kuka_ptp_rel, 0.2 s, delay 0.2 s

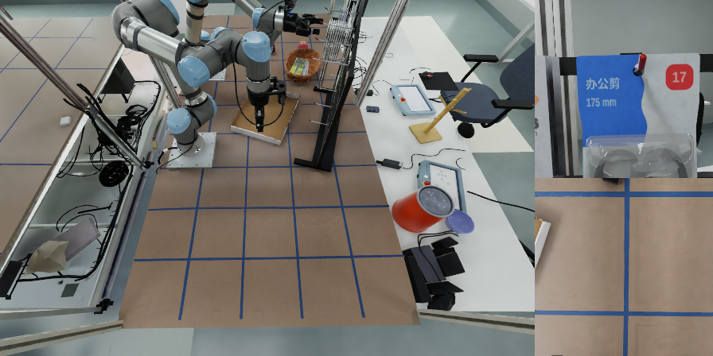R joints 53 -103 99 -87 -89 -37, 402 -504 357, 0 0 -100, 1 -100 0, 88. L joints -115 -115 -94 29 97 -1, 681 -43 482, 96 -29 1, -29 -96 0, 87. Camera 433 -1113 997, -1 48 -87, 100 -1 -1

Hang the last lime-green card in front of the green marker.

L: PTP_REL {A1 0.70, A2 0.44, A3 -0.19, A4 -1.41, A5 -0.14, A6 1.95}
L: GRIP(87.8)
